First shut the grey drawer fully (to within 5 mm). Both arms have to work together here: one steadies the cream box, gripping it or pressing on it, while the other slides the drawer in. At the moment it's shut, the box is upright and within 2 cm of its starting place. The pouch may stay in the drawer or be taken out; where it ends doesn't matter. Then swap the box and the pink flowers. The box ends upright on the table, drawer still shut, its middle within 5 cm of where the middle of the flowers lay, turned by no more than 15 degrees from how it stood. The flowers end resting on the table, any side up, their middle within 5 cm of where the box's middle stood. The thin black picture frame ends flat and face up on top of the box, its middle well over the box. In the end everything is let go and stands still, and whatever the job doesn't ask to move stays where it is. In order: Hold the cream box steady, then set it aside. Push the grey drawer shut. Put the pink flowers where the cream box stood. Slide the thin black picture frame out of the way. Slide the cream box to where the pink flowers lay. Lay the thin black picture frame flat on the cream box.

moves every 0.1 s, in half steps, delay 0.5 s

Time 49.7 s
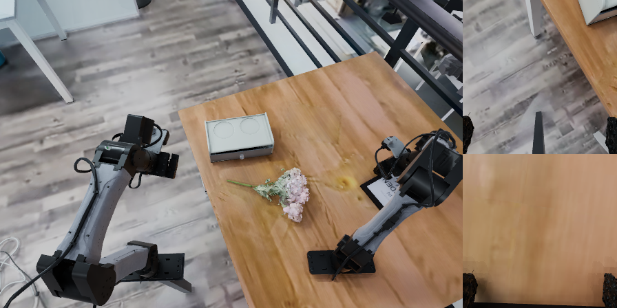C559 R645738369481592536591502542089 L447689349512591539597497477094

R527498431493488498500
R532498423494490500500
R535498420494490500500
R529498432496490499500
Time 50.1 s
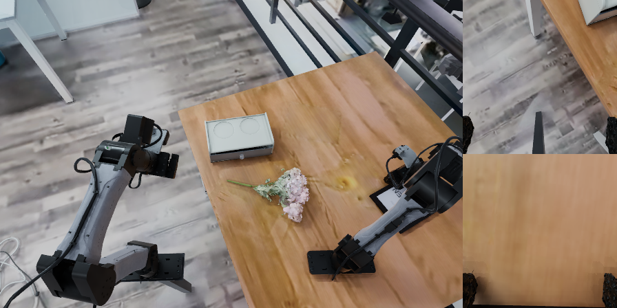C559 R651738361482591536591501542089 L447689349512591539597497477094

R536498428496490499500
R540498427496488499500
R532498440496488499500
R539500437498490501500
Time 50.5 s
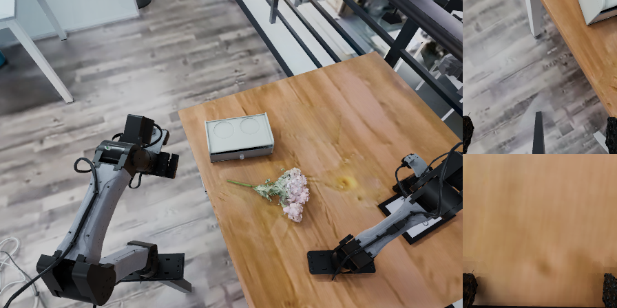C559 R656738351482592536591501542089 L447689349512591539597497477094

R541502437498490501500
R535502449501490502500
R541502443500496500500
R544502438501498502500
